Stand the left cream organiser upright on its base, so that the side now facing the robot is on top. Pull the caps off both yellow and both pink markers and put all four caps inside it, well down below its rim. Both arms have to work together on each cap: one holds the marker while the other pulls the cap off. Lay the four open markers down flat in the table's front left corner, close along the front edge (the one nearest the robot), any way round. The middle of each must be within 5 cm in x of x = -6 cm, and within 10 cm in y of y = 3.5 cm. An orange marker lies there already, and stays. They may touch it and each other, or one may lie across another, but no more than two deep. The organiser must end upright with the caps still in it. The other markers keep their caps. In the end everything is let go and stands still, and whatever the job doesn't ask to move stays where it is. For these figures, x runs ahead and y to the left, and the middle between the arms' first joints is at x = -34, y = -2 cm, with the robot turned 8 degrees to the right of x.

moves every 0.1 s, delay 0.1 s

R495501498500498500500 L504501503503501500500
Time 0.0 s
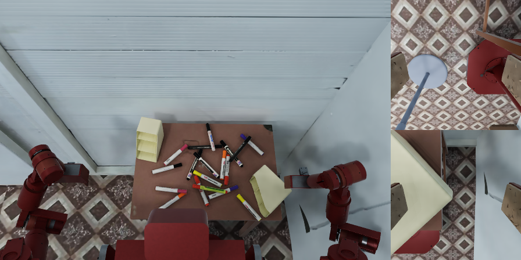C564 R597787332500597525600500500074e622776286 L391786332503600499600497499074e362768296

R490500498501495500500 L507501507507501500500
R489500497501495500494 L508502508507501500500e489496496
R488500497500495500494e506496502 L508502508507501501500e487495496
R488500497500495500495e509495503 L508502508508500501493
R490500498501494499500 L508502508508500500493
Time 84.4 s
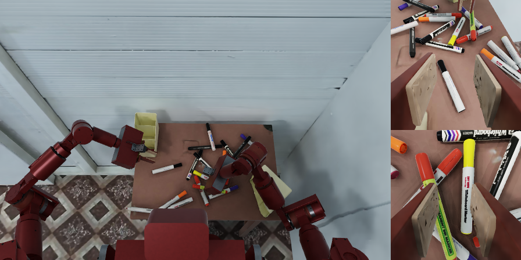C564 R515803342468593515545501589023e584778297 L463783356579560487483500401028e361751311

R504500502 L501499498499501498500
R503500502
R503500501500501500500
R503500501e497502497 L501500499
R502500501e496501497 L501499499500500499500
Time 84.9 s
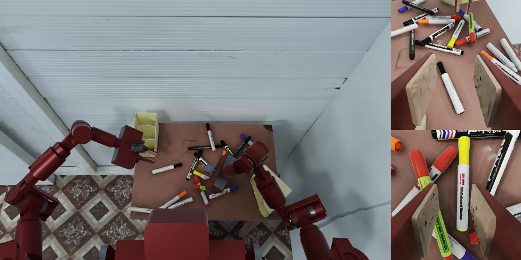C564 R517803344468593516546500589023e585778297 L463782356580558486483500401028e361751311

R502501501
R502500501500501499500 L500500499
R502500501 L501500499500501499500
R502500501 L501499499
R502500501
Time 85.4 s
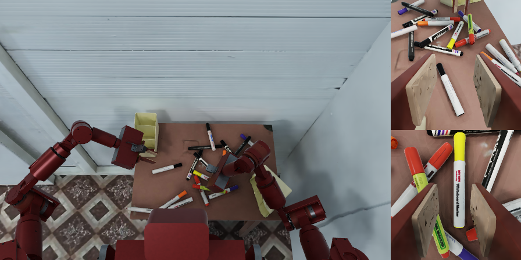C564 R518803344469594516547501588023e584779297 L463782356581557486482500402028e361751311

R502500501 L501499499500500499500
R503500501
R502500501
R501500501499500499500e495501498 L500500499500500499500
R502500501e495501498
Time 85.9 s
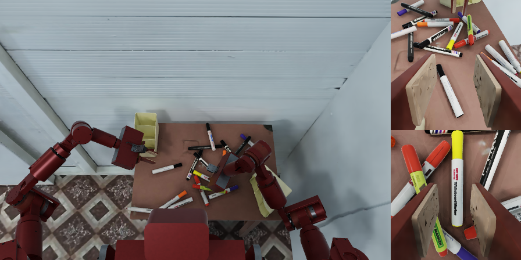C564 R519803345470594516547500588023e584779297 L464782355581556485482500402028e361752310

R502500500 L501500499499501499500
hold
hold
hold
hold
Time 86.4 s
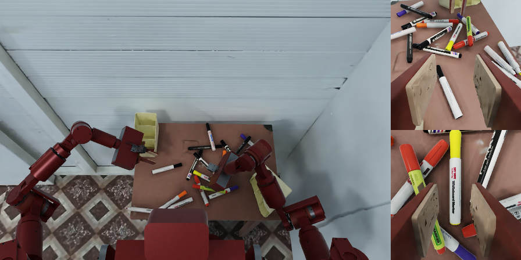C564 R519803345470594515547501588023e583779297 L464782355582555485482499402028e361752310

R498505501
R496510502500501500500
R496512502
R496512502
R496512502
R496511502
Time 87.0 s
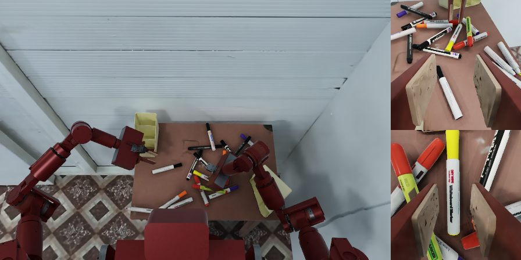C564 R517808346469594516548501588023e583780295 L464782355582555485482500402028e361752310

R496512502
R496512502
R496512502
R496512502
R496512502
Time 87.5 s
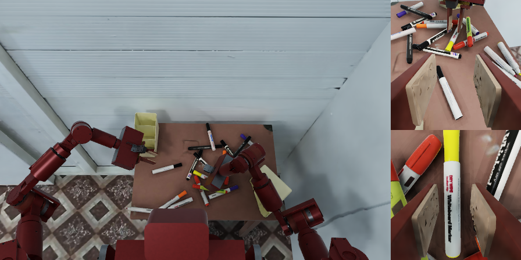C564 R515815348469594516548501588023e583781293 L464782355582555484482500402028e361752310

R496512502
R497509501
R498507501
R498504501
R499502500
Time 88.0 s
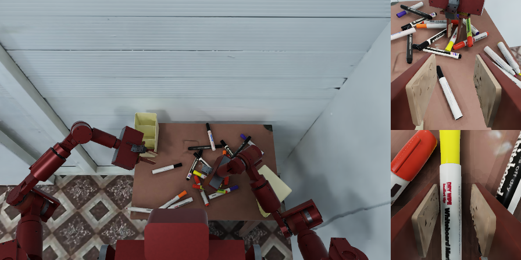C564 R514819348469594516548501588023e582782292 L464782355582555484482500402028e361752310

R500501500501500500476
R500500500501500500476
R500500500500500500485
R500500500500500500485
R500500500500500500485
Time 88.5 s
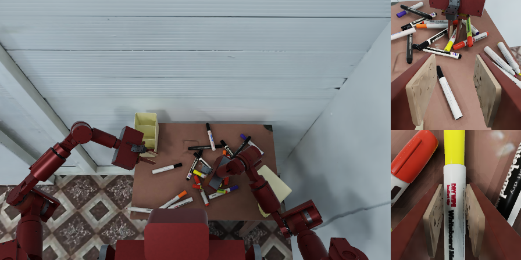C564 R514819348469594516548500588015e582782292 L464782355582555484482500402028e361752310

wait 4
R500496500
R500492500
R500479500
R500467501
R499469501
R499474500
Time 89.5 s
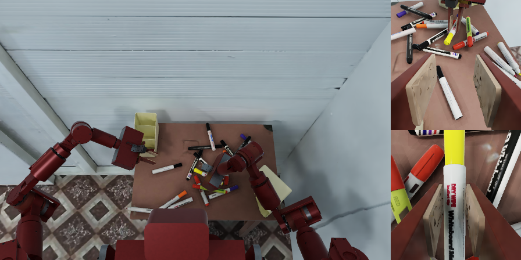C564 R514809348470594516548500588015e581779295 L464782355582555484482500402028e361752310

R500486500
R500497500
hold
hold
R495498501501499503490
R489497502503497506490
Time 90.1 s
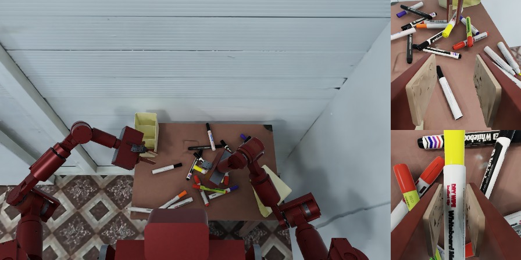C564 R513805348468593516547500588015e580778297 L464782355582555484482500402028e361752310

R487497502503496506490
R488497501503496506490
R488496501503496507490
R488497501503496507490
R488497501503496507490
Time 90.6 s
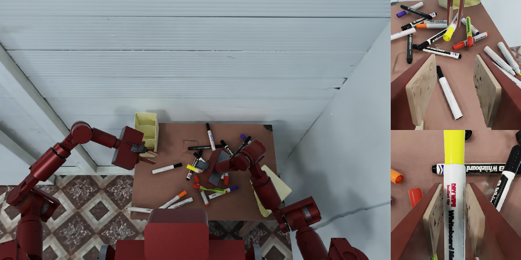C564 R506803349456588519540500592015e580780295 L464782355582555484482500402028e361752310

R488497501503496507490
R487496501502496506490
R488496501502496506490
R488496502502496507490
R488497501502497507490
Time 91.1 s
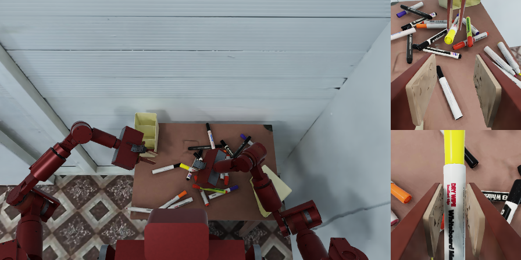C564 R499800350443580519532500595015e581781292 L464782355582555484482500402028e361752310

R488497501502497507490
R487497501502496507490
R487496501502496507490
R488496501502496507490
R488497501501496506490
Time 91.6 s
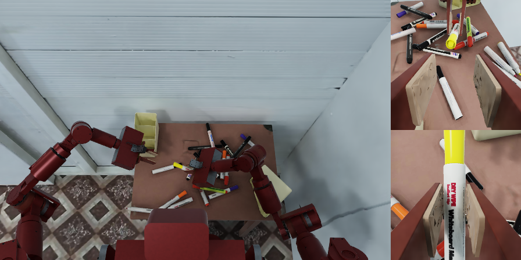C564 R492799350432571518526500597015e581783290 L464782355582555484482500402028e361752310

R489497501501497506490
R493498500501498504490
R494498500501498504490
R492497501501497505490
R492498501501498504490
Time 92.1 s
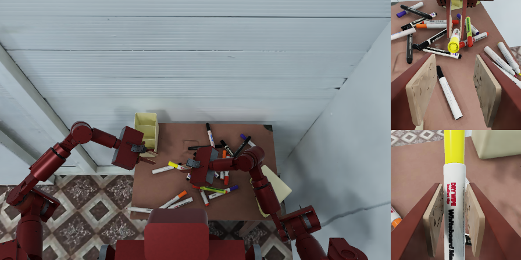C564 R488797351425564515520500598015e580783288 L464782355582555484482500402028e361752310

R492497501500498503490
R493497500500499503490
R494497500
R495497501501499502490
R497499501
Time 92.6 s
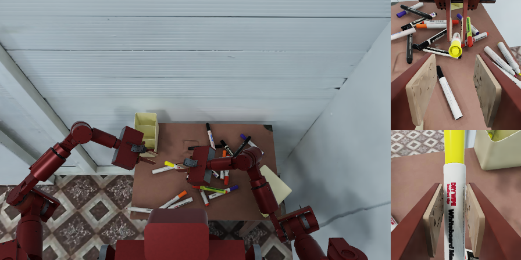C564 R484796351422561514518500598015e578783288 L464782355582555484482500402028e361752310

R494496501
R490493501
R490493501
R493495501
R496497500
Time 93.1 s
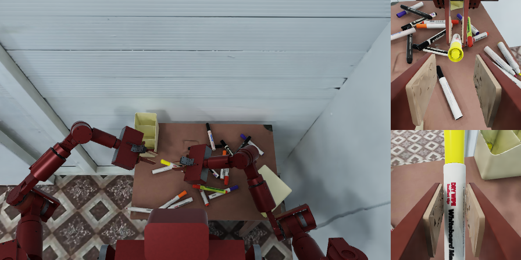C564 R481793352421560514518501598015e576782289 L464782355582555484482500402028e361752310

hold
hold
hold
L504502499
L509504497500499499500
L511506497
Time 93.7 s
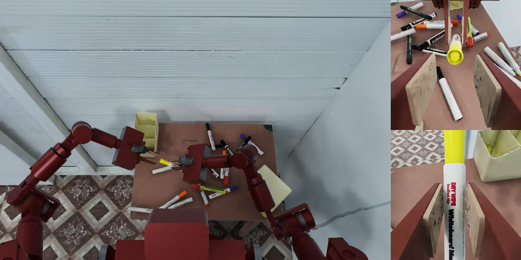C564 R480793352421560514519501598015e575782290 L466782355582555485482500402028e362753310

L511507497
L511507498
L510507498
L510506498
L510506498
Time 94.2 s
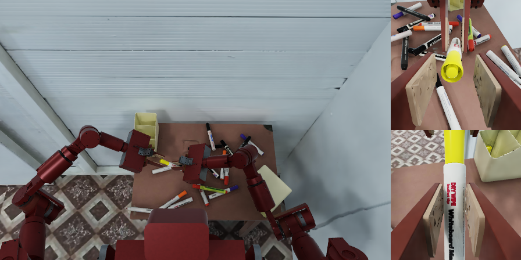C564 R480793352421560514519501598015e575782290 L471786353583554485482500402028e365755310

L506504499
L503502499
L502501500
L501501500500500500472
L500500500500500500472
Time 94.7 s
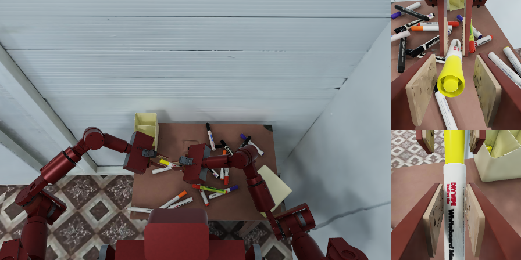C564 R480793352421560514518501598015e575782290 L473787353583554485482500402016e366755310

L500500500500500500485
L500500500500500500485
L500500500500500500485
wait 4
L495497501
L490494502
L481488503
L474482505
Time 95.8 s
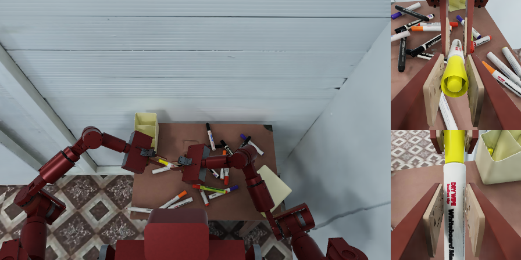C564 R480792351421559514518501598015e575782290 L469785353583554485482499402016e365755310

L484489504
L495497501
hold
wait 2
R497502496499497497490 L497502504501499505490
R495505491499495495490 L494504508503498509490
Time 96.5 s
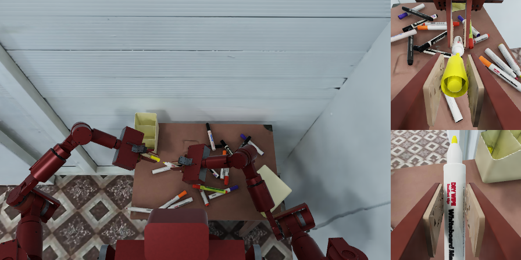C564 R480793351422561513517501599015e574781291 L465782355581557486483499401016e361751311

R493504490500495495490 L493503510503498511490
R493504491500495495490 L493504510502498511490
R493504490499494495490 L493504510503498511490
R494505490499494494490 L493504510503498511490
R493504490500494494490 L493503510503498512490
